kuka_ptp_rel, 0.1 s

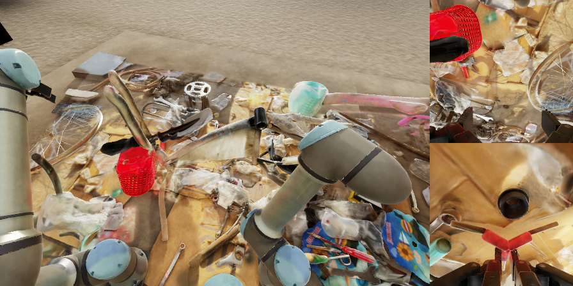R joints 37 -67 110 -128 -53 -93, 555 -544 70, 42 43 -80, -65 76 6, 13. L joints 110 -107 81 -90 -99 17, 378 529 564, 46 0 -89, -1 100 0, 88. Camera -121 -48 960, 65 2 -76, 4 -100 1

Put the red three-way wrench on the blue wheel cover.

R: PTP_REL {A1 0.04, A2 0.10, A3 0.08, A4 -0.23, A5 -0.05, A6 0.07}
R: GRIP(0.2)
L: GRIP(87.6)
